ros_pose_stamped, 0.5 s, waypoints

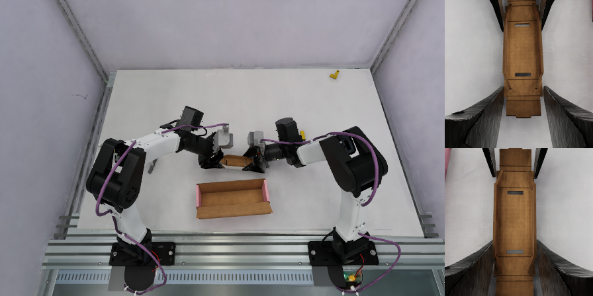R 305 -21 21, -1 94 -34, 100 2 3, 45. L 303 63 46, 1 -76 -65, -100 -1 0, 44. Camera -167 21 946, 50 4 -87, 0 -100 -4
right_pose: {position: {x: 0.3046, y: -0.0212, z: 0.0209}, orientation: {x: -0.567, y: -0.592, z: -0.409, w: 0.401}}
right_gripper: {position: 0.0446}
left_pose: {position: {x: 0.3035, y: 0.0626, z: 0.0456}, orientation: {x: 0.646, y: -0.637, z: 0.298, w: 0.296}}
left_gripper: {position: 0.0443}

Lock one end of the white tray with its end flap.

right_pose: {position: {x: 0.3023, y: -0.0236, z: 0.0173}, orientation: {x: -0.565, y: -0.574, z: -0.417, w: 0.421}}
right_gripper: {position: 0.0340}
left_pose: {position: {x: 0.3041, y: 0.0610, z: 0.0311}, orientation: {x: 0.649, y: -0.639, z: 0.292, w: 0.293}}
left_gripper: {position: 0.0558}
